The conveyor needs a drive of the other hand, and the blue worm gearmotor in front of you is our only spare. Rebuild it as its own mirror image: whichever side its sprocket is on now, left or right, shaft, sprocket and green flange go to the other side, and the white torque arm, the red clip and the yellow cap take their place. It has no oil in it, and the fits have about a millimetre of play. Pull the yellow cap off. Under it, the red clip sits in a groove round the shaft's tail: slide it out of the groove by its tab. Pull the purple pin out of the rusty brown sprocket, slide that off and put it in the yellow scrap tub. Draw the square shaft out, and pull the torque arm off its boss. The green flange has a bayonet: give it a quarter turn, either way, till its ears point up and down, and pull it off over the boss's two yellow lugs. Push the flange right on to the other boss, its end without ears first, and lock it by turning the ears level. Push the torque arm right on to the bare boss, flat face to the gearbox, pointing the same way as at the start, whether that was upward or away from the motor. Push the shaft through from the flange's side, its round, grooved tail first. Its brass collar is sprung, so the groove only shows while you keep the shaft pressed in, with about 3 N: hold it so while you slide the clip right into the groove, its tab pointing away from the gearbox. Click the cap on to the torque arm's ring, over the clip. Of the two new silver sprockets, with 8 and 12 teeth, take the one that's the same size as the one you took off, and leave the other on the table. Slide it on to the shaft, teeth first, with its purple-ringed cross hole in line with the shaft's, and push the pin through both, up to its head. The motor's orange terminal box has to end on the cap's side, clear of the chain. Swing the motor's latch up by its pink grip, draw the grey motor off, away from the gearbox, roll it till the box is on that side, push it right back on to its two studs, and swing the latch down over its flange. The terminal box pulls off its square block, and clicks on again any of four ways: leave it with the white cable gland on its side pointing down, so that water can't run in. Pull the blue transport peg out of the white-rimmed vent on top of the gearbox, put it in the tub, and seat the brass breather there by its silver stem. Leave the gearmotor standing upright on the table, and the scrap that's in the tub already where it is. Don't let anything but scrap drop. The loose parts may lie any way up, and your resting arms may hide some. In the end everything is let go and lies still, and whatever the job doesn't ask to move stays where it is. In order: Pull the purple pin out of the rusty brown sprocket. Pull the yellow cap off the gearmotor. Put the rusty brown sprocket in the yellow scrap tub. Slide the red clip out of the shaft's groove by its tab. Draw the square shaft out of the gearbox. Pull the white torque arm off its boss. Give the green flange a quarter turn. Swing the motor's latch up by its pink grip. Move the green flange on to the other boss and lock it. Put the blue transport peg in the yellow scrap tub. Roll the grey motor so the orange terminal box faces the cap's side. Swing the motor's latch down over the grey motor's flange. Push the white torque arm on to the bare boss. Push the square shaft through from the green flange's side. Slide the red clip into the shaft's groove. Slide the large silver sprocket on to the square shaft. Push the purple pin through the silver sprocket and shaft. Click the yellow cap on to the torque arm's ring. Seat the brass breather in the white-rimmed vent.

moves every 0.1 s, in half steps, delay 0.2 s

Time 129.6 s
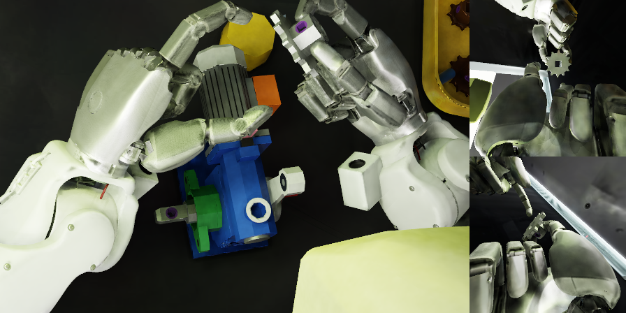C568 R552643324411454494523466409027e655655248 L537646315595500532472456585073e443654229

R512538475529466456490 L505496490508528557500
R502536472527466456490 L505496490508526557500
R488534467529464458490 L505494488506526557500
R477532462529464458490 L505494490506526555500
R467528462525468462490 L507494490508526555500
